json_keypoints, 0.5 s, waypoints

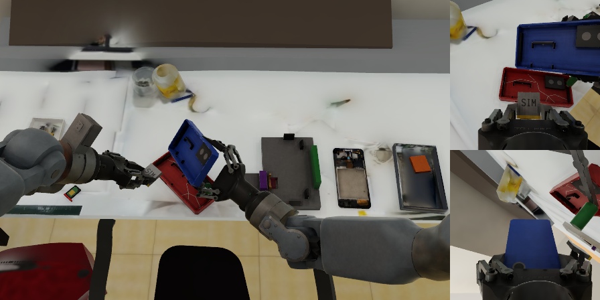R 637 85 139, 68 73 -2, -59 52 -62, 84. L 616 189 87, 35 -49 -80, -70 -70 12, 38. Camera 113 15 965, 54 0 -84, 1 -100 0
{"right": {"points": [556.0, -2.9, 141.2, 667.9, 57.9, 170.6, 606.9, 112.5, 106.5]}, "left": {"points": [573.6, 248.0, 183.1, 595.3, 169.1, 90.7, 635.7, 209.7, 83.6]}}

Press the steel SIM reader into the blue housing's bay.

{"right": {"points": [556.8, -2.8, 140.9, 656.8, 68.6, 157.6, 620.1, 101.6, 119.4]}, "left": {"points": [617.5, 251.2, 175.5, 647.9, 141.1, 137.3, 663.8, 150.2, 129.0]}}
